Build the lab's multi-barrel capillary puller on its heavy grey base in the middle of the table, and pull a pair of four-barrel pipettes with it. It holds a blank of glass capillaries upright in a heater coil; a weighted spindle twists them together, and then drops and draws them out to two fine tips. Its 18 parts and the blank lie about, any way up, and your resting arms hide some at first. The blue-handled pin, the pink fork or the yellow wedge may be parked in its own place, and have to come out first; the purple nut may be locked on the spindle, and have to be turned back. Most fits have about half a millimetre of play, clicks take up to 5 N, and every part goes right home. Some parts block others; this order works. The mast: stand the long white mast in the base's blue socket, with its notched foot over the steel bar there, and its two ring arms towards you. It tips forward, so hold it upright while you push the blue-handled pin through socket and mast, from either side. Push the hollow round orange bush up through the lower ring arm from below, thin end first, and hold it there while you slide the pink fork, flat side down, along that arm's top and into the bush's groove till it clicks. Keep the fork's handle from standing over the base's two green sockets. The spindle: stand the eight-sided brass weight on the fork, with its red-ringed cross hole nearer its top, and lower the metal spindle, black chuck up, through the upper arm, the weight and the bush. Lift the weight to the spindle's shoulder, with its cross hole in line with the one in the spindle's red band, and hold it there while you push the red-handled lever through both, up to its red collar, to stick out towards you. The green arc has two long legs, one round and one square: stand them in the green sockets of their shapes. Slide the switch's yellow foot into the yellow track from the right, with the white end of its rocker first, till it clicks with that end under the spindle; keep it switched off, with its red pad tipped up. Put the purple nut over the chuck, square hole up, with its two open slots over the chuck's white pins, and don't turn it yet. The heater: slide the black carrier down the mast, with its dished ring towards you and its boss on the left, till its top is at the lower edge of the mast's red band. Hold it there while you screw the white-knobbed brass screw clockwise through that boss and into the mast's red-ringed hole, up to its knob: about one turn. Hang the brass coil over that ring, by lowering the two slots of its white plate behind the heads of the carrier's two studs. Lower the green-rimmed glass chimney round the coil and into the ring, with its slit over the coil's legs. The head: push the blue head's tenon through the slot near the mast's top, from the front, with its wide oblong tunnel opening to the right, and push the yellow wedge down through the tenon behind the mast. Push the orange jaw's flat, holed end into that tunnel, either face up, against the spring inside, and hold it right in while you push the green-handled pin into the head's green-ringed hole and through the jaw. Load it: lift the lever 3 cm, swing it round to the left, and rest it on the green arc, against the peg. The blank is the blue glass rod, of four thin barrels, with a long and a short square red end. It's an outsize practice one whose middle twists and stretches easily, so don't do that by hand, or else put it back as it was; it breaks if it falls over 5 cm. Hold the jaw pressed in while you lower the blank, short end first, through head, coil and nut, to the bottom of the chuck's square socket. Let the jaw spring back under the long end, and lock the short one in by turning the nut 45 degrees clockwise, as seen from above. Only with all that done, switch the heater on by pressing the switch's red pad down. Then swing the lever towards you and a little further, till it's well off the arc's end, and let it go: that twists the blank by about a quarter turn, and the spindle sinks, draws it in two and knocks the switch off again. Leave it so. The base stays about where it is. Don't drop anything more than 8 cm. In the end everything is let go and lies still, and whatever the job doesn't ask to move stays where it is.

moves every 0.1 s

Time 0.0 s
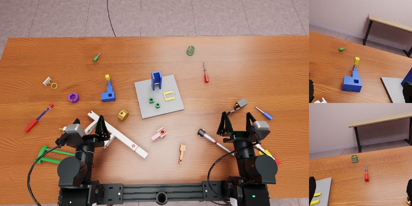C568 R571649302497500600598519503091 L444653297496509600597475506091

R504500501496501495460
R507499502492502491460
R515496505484503482480
R520484507481503476500
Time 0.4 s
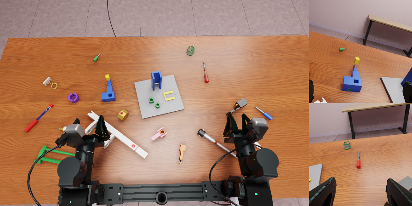C568 R574654302501518598599510497051 L444653297496509600597475506091

R528480513475499470500
R533483518470495466500
R542489523467488467500
R546493527466482469500
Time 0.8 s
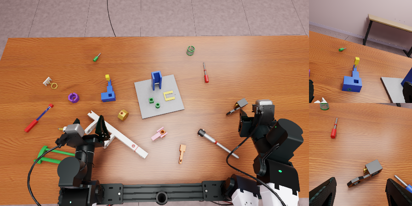C568 R587656306510556582598482500051 L444653297496509600597475506091

R553501528467476476500
R556506528469472481500
R562516524474468488500
R565525522477466494500
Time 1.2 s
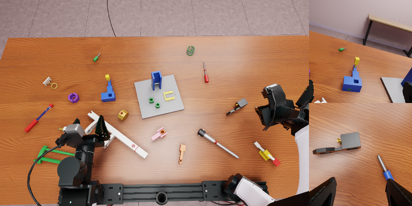C568 R607665310501587550593481531051 L444653297496509600597475506091

R566532515484465501500
R564538510488466505500
R554539504495469508500
R546539503500473508500
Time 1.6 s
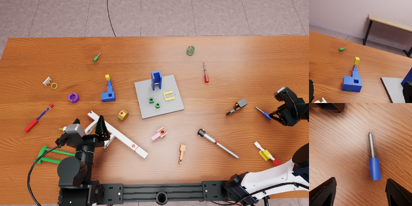C568 R627681310480594528582501558051 L444653297496509600597475506091

R528532505504480506500
R516527509506486503500
R506513510506491501500
R506503510506495500500
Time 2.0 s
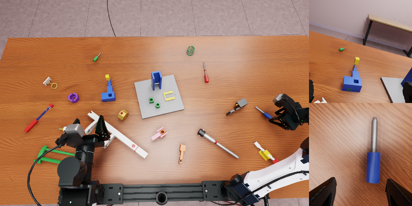C568 R630690309471593524573505568051 L444653297496509600597475506091

R507498510506498499500
R507497510505499500500
R506498508504500500500
R506498508504500500500
R506498508504500500500
R506498508504500500500
R506498508504500500500
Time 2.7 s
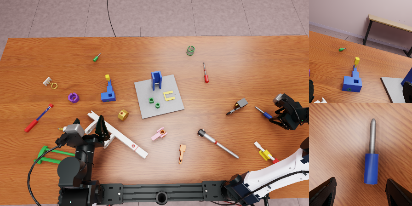C568 R630690309471592525572504569051 L444653297496509600597475506091

R506498508504500500500
R506498506503500500500
R504499504
R502500502
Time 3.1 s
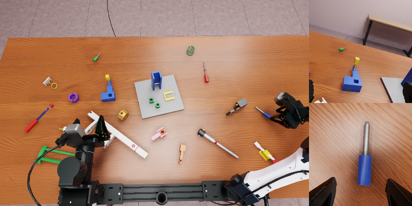C568 R631690311471592528572502570051 L444653297496509600597475506091

hold
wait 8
R499509503500502500500
R497519507501503500500
R492528506499504501500
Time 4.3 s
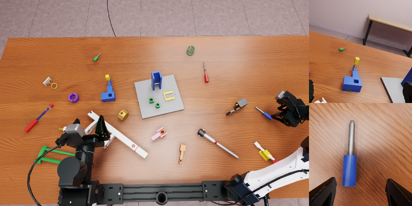C568 R635692314476591532573495568051 L444653297496509600597475506091

R483535501497504504500
R481527497495502505500
R481517496495501506500
R484508496496500504500
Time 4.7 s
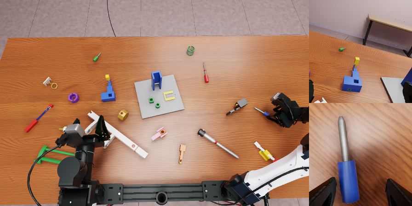C568 R634698315475591532575497566051 L444653297496509600597475506091

R486507496497500503500
R486506496497500503500
R486507495497500503500
R486507495497500503500
R486506495497500503500
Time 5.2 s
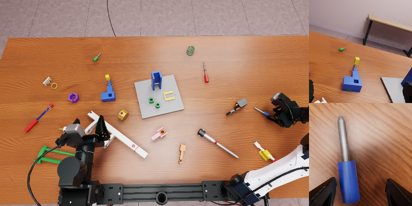C568 R634698315475591532575497566051 L444653297496509600597475506091

R486506496497500503500
R486506496497499503500
R486506496497499503500
R486506496497499503500
R486506496497499503500
R486506496497499503500
R488505496497500503500
R493503497
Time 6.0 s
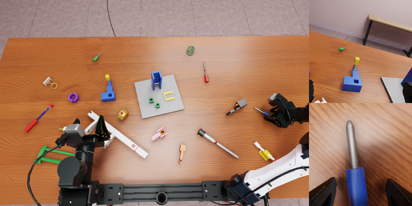C568 R631699315473591531574499567051 L444653297496509600597475506091

R497501498
R498501498
R498501498
R498500498
R498501498
R498501498
R498501498
R498501498
R498501498
R498501498500500500460
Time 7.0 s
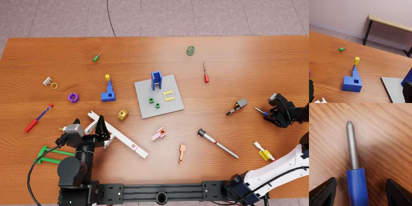C568 R631699314473591530575500566040 L444653297496509600597475506091

R498500498500500500460
R498500498499500500471
R500499499500500500484
R500499499500500500485
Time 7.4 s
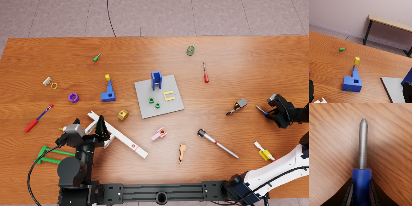C568 R631700314473591530575501566016 L444653297496509600597475506091

R500499499500500500485
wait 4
R500489500 L502503500496501504467
R500478500 L504505501493502509467
R501468507502498497490 L507508501487505517484
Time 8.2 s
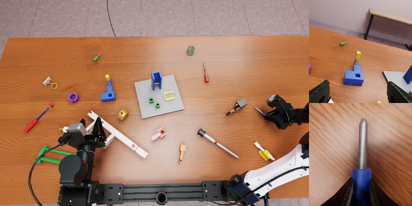C568 R628699312469591527575506566016 L444657297498517599598479506059

R507458518507497493490 L509504500485508523500
R506461541515492486490 L510500500483512530500
R501471558521488482490 L512501501482515535500
R488478572526483481490 L513502501481520539500
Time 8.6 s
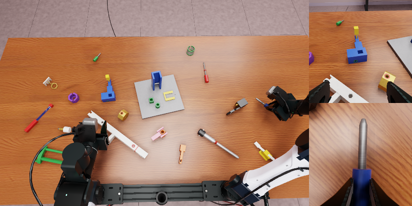C568 R629692325479590538568486572016 L449663297503542591600506494059

R474481574528480482490 L512503501481522540500
R460478571529478484490 L511502501482525540500
R452474569529477484490 L512502502482528539500
R445467563530476485490 L511502502483530538500
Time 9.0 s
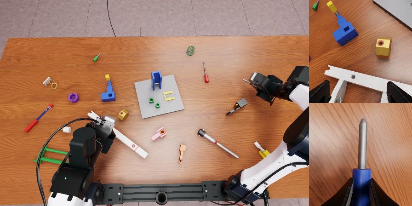C568 R617689351484577562543449575016 L453669295505568573585536462059

R441463558530476486490 L511502503483532537500
R434461548530477488490 L511501503484534535500
R430460541529477489490 L511501503484535533500
R422470524526478493490 L511501503484537531500
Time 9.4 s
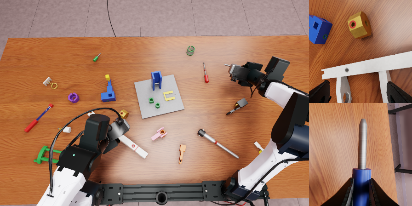C568 R595680369475555579516421560016 L457674294500586552550545426059

R418477513524478496490 L511501503484538529500
R415485497520479499490 L511502503483540527500
R415488489518479500490 L511502503483541526500
R425489482516481501490 L512502504483541524500
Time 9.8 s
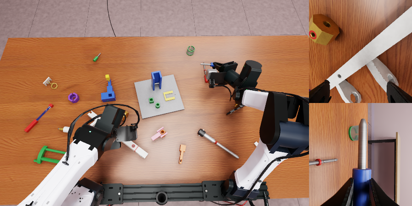C568 R567677369456536582501409540016 L461678292491595529505530405059

R435488480514483502490 L512503504482542522500
R452489482511487503490 L511503504481541520500
R463490484508490503490 L511503504481540518500
R480492491504495502490 L510505504484535515500
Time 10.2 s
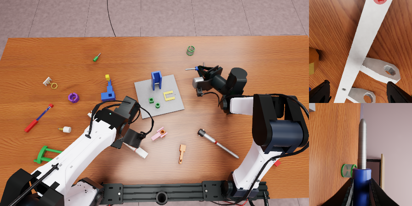C568 R550676363443526578497404529016 L464682290479597511463502407059

R491494496 L509506504486531512500
R498492501 L504511505491522508500
R499492502 L502515507495515505500
R499492502 L501509506498509502500
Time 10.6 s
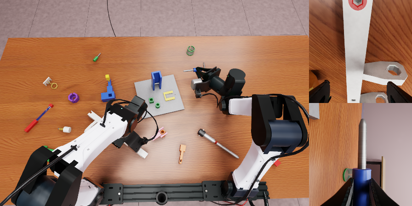C568 R549676362442526577497404529016 L466687291472596505445489417059

R499491502 L500505503499506502500
R499491502 L499502501499504501500
R499491502
R499491502
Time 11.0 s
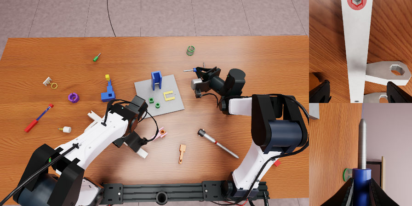C568 R549676362442526577497404529016 L466687291472596506442488419059

R499491502
R499492502
R500492502
R501493502
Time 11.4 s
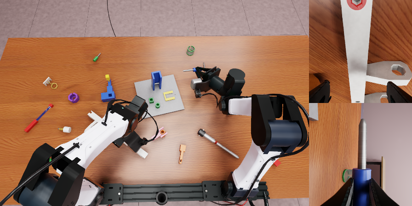C568 R549676362442525577498404529016 L466687291472596506441488420059

R501493502
R501493502
R501493502
R501493502
R501493502
R501494502
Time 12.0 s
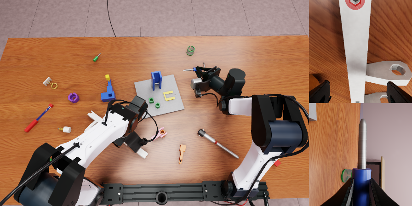C568 R549675363442525577498404529016 L466688291472596505441487420059

R501496502
R501498501
R501498501
hold
hold
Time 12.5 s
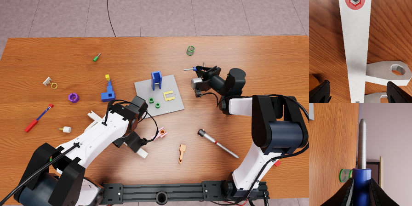C568 R549674363442524578498404528016 L466688291472596505441487420059

hold
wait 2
L500507500
L500513500
L498520499500499499500
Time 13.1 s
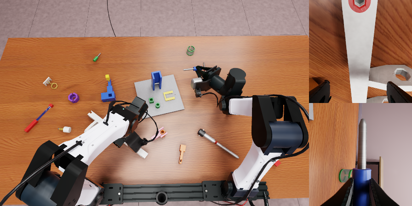C568 R549674363442524578498404528016 L466691292472596507441488420059

L497524499
L496523498
L495521497
L495512498
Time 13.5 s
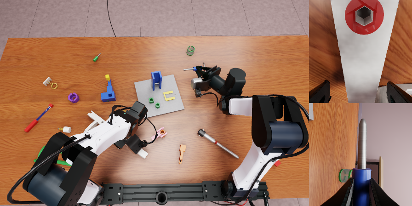C568 R549674363442524578498404528016 L465698291473596507441489420059

L497505499
L498501500
L498501500
L498500500
L497501500
L498500500
L498500500
L498501500499499499460
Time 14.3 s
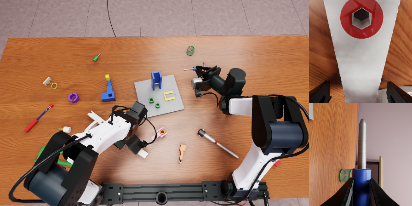C568 R549674363442524578498404528017 L465699291472596507441489420048

L498501500499499499460
L498500500500499499463
L499500500500500499477
L499500500500500500477
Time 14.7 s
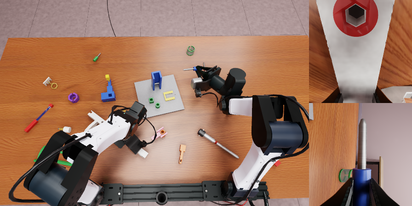C568 R549674363442524578498404528017 L465699291472596507441488420024

L499500500500500499477
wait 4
L499489500
L499478500
L501460504502496499490
L505445512506493497490
L511432524512484493490
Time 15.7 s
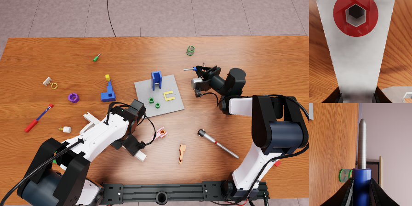C568 R549674363442524578498404528017 L463689288470595500443482420024

L512428526515476491490
L528436538516473481490
L544444550517473471490
L557447558517478462490
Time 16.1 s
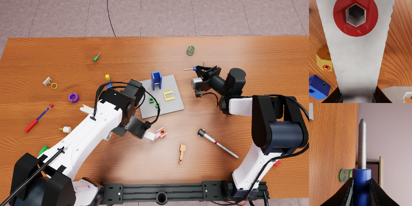C568 R549674363442524578498404528017 L471671300486599509462503408024

L563448559514483458490
L563443558512488456490
L562436557511492455490
L558425553512496455490
